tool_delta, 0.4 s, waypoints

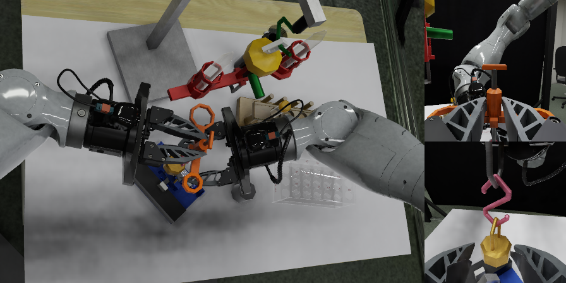R 271 812 191, -91 34 -24, -25 1 97, 46. L 249 692 190, 99 -8 -14, -14 0 -99, 16. Camera 924, 35 90 26, 93 -37 0

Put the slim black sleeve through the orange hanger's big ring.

R511502464499499500501 L500500500500500500484
